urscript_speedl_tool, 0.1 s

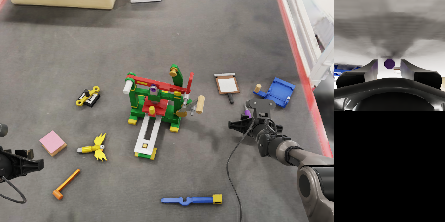R 278 776 492, 0 67 74, -100 -1 1, 38. L -330 561 260, -2 75 66, -100 -1 -2, 42. Camera 795, 0 83 56, 100 0 0

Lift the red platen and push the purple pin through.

speedl(in_tool([0.000, 0.000, 0.000, 0.00, 0.00, 0.00]), a=5) # right
rq_move(160) # right
speedl(in_tool([0.000, 0.000, 0.000, 0.00, 0.00, 0.00]), a=5) # left
rq_move(131) # left
